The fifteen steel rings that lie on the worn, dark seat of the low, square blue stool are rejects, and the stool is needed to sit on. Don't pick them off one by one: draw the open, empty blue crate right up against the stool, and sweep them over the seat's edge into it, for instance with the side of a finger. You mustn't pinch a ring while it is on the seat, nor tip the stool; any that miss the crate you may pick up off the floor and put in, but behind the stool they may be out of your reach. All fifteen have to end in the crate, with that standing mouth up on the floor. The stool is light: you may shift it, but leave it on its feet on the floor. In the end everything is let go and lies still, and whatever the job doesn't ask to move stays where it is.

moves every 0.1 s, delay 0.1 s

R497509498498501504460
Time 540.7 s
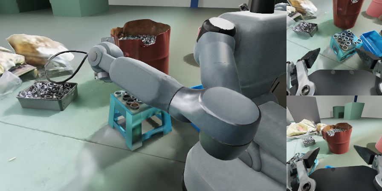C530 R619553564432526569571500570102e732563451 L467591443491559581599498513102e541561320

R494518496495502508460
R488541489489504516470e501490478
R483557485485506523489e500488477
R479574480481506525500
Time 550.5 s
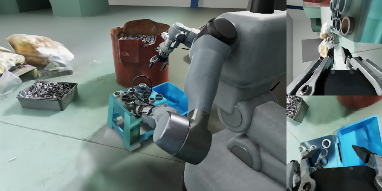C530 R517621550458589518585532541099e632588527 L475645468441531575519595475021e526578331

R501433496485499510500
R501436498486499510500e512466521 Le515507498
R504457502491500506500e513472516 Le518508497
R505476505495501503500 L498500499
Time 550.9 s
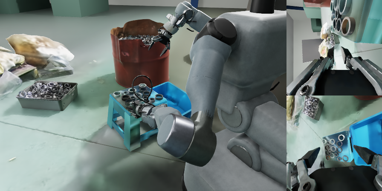C530 R515594546444583500577552536100e635578534 L475645468441531575519595476021e528579331

R505495503497500500500
R506504505e505495503
R506508505e505496503
R506509505
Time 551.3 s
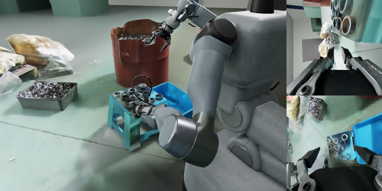C530 R515591546443582498576554536100e636574536 L475645469441531575519595476021e529580331

R505508504
R505508504
R504506503
R503504502
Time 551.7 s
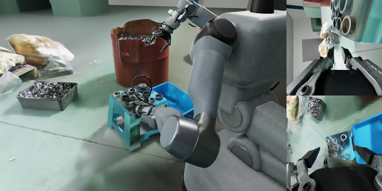C530 R516592547444583498577553535100e637574536 L475645468441531575519595475021e530580331

R502503501
hold
hold
hold
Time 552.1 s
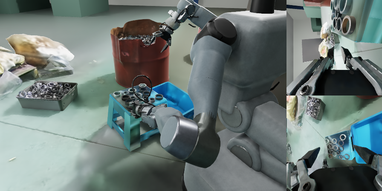C530 R516593547444583498577553535100e637574536 L475645468441531575519595475021e530581331

hold
L500511500500502500500
L499521500500504500500
L506521513500503500500
L514515529500502500500
L523506546
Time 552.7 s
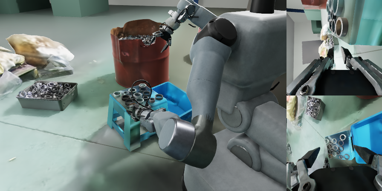C530 R516593547444583498577553535100e637574536 L477652474444531577517595475021e530587336

L527502553e512544531
L531498558e518547536
L531498558
L531497559501502499500
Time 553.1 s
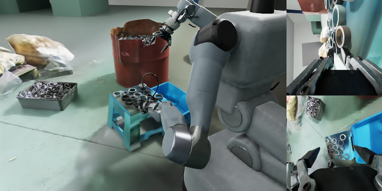C530 R516593547444583498577553535100e637574536 L487653496444531577517595474021e535604350

L532498559e524539546
L532498558e535538548
L531500556
L530500556
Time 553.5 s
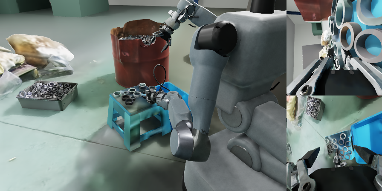C530 R516593547444583498577553535100e637574536 L498652519445531577517595474020e543618369

L532500557e524521553
L533501557e527517554
L532502556
L524488545500502500500
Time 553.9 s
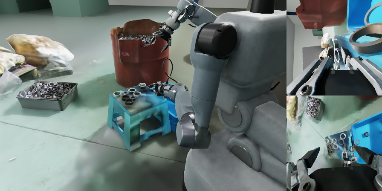C530 R516593547444583498577553535100e637574536 L511652542445531578517595475020e550626389

L520476535
L498472507
L484475484
L454488474501502500500
